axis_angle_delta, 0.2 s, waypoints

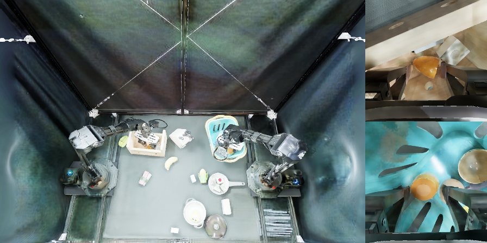R 166 -287 46, -20 -19 -96, 56 78 -27, 44. L 182 196 31, -24 -12 -96, -41 -89 22, 48. Camera -230 7 1225, 44 -1 -90, 1 -100 1

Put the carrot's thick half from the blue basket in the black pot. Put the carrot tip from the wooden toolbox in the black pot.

right position: 0.0 0.0 0.0; rotation: -0.48 -0.13 -0.87 0.6; gripper: 4.0
left position: 0.0 0.0 0.0; rotation: 0.89 -0.42 -0.14 0.5; gripper: 4.3
